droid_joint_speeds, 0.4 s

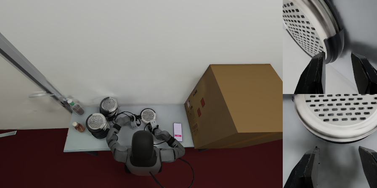R joints -22 -37 34 -26 67 47 -41, 270 -73 28, 64 26 -72, 38 -92 0, 50. L joints -46 40 -35 17 67 -43 -27, 340 39 33, 40 -57 -72, -5 77 -64, 32. Camera -81 24 1197, 50 0 -87, 1 -100 1

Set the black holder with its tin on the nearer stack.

[0.00, 0.00, 0.00, 0.00, 0.00, 0.00, 0.00, 0.37, -0.01, -0.04, -0.01, -0.01, -0.02, 0.03, -0.07, 0.60]
